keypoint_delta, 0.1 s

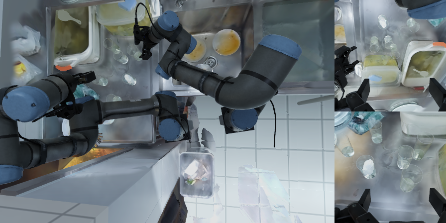R -341 953 382, -67 74 -5, -9 -2 100, 88. L -454 620 167, -20 88 43, -98 -14 -16, 88. Camera 1575, -20 98 5, 98 20 0

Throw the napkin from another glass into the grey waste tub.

R486516499510499487492501484 L500500500500500500500500500
